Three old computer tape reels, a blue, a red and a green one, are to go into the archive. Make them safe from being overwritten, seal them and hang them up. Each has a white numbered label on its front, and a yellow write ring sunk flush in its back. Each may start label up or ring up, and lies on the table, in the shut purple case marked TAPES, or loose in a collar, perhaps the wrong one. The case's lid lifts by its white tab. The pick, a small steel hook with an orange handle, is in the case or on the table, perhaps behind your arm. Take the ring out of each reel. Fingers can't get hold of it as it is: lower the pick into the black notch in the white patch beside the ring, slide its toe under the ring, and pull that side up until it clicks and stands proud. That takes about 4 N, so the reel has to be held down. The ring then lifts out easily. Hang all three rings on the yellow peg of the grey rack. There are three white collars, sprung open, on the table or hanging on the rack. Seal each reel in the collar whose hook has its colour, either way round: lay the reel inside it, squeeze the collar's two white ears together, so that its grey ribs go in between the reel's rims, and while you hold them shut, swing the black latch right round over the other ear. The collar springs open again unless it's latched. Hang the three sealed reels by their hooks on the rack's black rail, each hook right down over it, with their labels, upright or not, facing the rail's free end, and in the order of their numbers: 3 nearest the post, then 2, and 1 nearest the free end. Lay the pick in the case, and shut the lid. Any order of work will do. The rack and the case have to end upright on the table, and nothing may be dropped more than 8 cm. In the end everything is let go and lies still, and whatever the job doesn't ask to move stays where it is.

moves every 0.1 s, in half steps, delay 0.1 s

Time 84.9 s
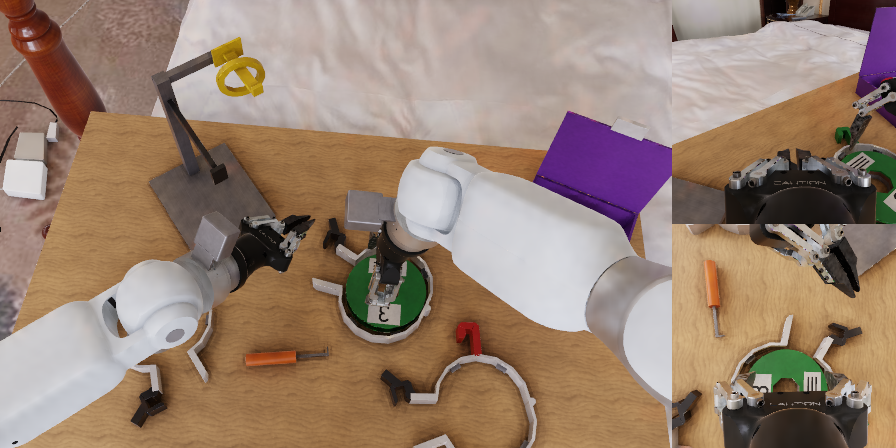C562 R512729352478597510515493599086e568607279 L493717370557553563572505431010e374683274

R453520541485566507500 L493540507516550540490
R473512528493536503500 L501542504517552537500
R490504510500506502500 L501540508518552533500
R505500505e482480501 L503540507520554531500
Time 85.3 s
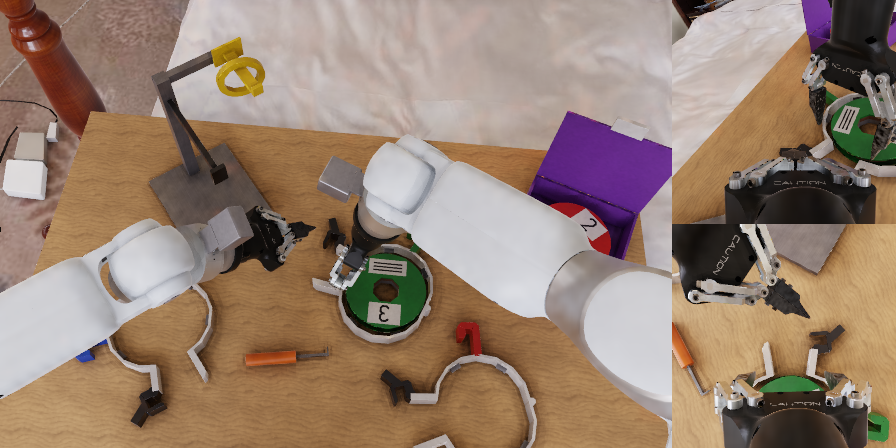C562 R505733358478597510547501588086e565615283 L494724370563562546535530412000e374670282

Re476476501 L502540510522554528500
R507496503 L505540513525554526500
R505496503 L505540515527554525500
L498526511513530516500
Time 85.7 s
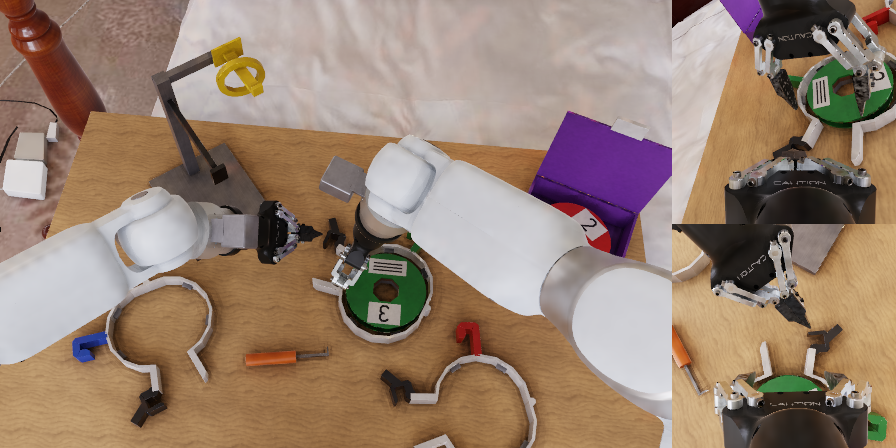C562 R505733359478597511547500588086e563613283 L497732371566568531490549414000e379664289

Re486488501 L495508507503506506500
Re486488501
hold
hold
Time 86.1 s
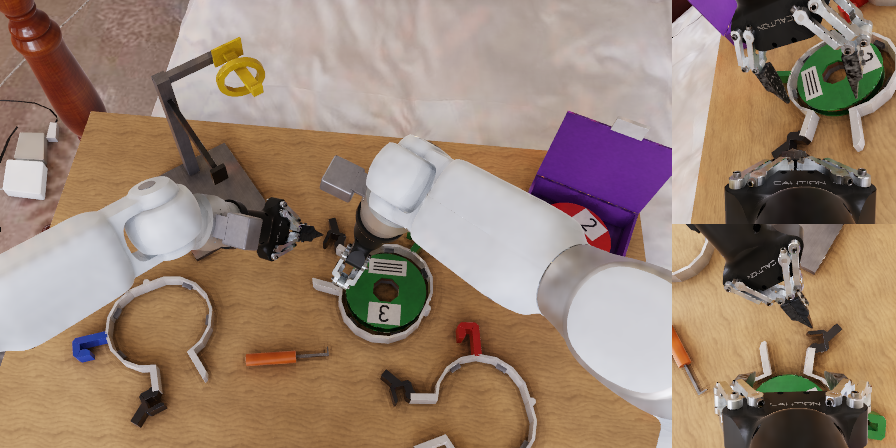C562 R505733359478597511547500588086e562612283 L497734372566570529482552417000e381663292

hold
hold
hold
hold
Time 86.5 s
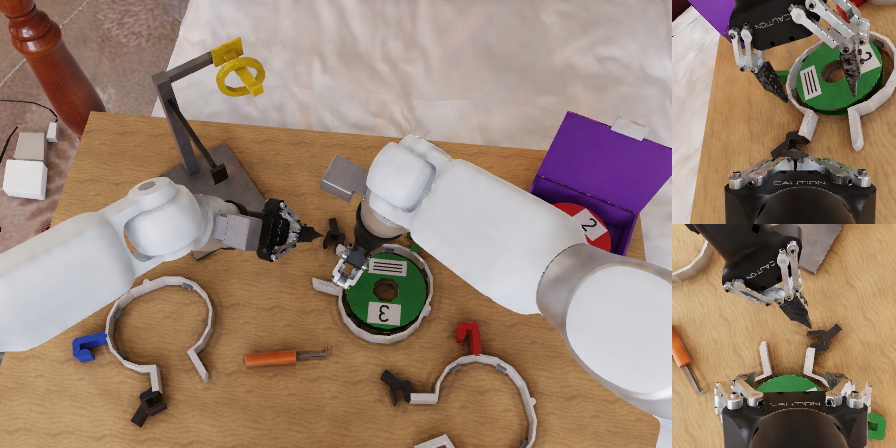C562 R505732359478597511547501588086e561612283 L497734372566570529481552417000e381663292

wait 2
R492516501
R488528502500502500500
R487534498
R493520497
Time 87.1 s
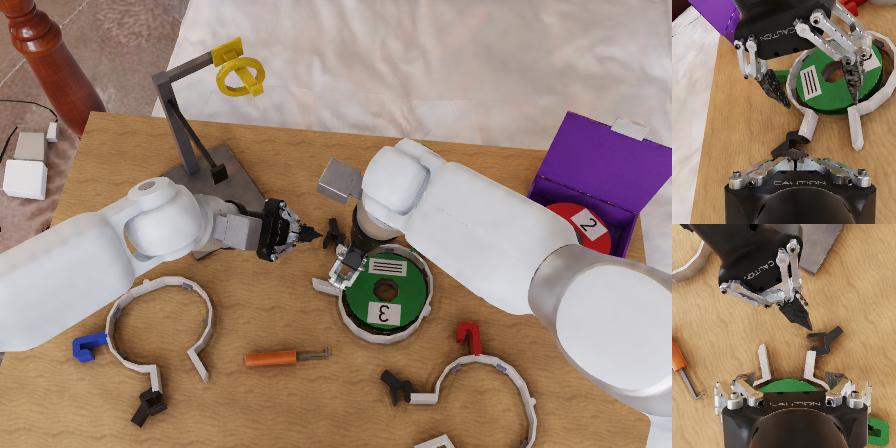C562 R504735359478597512547500588086e560613284 L497734372565570529481552417000e381662292

R496516501
R496518503e485504507
R494520501e483506507
R500518500
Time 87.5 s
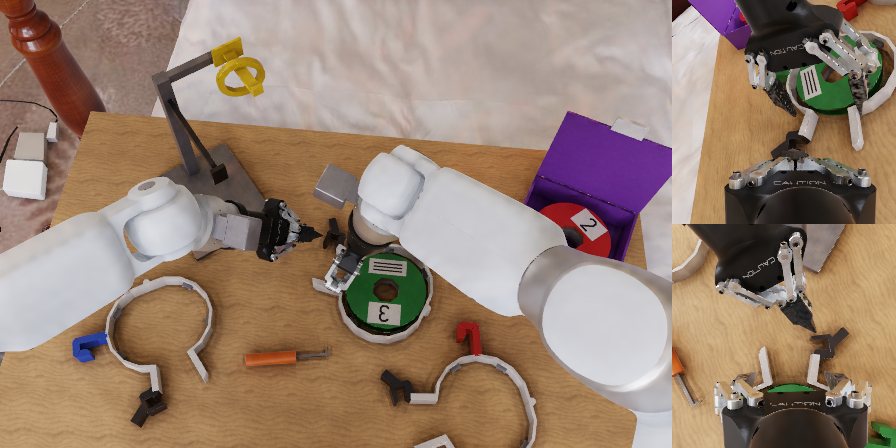C562 R503739359478597511547501588086e558615285 L497734372565570529481552417000e381662292

R500516502
R498520500
R498516500
R500510500500502500460
